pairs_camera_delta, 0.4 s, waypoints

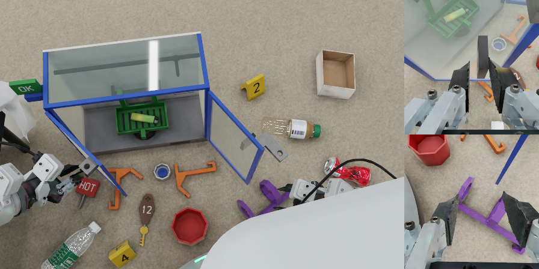R 184 155 989, -57 6 82, 37 -87 33, 47. L -278 81 949, 47 -23 85, 74 63 -23, 21. Camera 1172, 0 -35 -94

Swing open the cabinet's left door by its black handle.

R: grip=+1 | L: position x=-2 y=+16 z=-25 rotation rx=+0.9 ry=-1.1 rz=-4.0 grip=+1
